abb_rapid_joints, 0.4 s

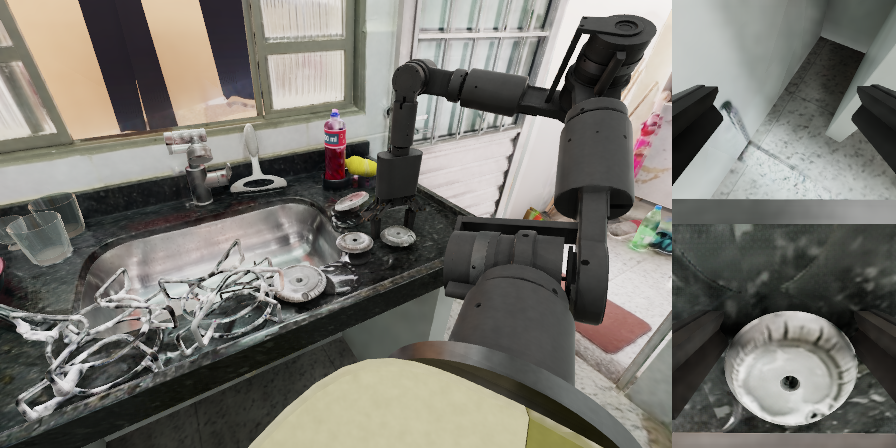R joints 76 30 -72 -81 119 95 39, 321 -653 5, 0 0 -100, -61 -79 0, 75. L joints -81 -90 104 -99 19 45 -21, 601 415 -353, 74 2 -67, 1 -100 -1, 78. Torso joints 31. Base. Head -57 32. Camera 87 -43 435, 46 -71 -53, -84 -54 0
T_ROB_R: MoveAbsJ [76.0,30.3,-72.4,-81.4,119.0,95.4,39.0], vmax, fine, tool0;
T_ROB_R: g_MoveTo 74.8;
T_ROB_L: MoveAbsJ [-80.7,-90.1,104.3,-99.3,18.6,44.9,-21.1], vmax, fine, tool0;
T_ROB_L: g_MoveTo 77.6;
Set_torso [31.0];
Set_base [0.0,0.0,0.0];
Set_head [-57.3,32.1];

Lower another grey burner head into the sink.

T_ROB_R: g_MoveTo 65.7;
Set_head [-57.2,32.1];
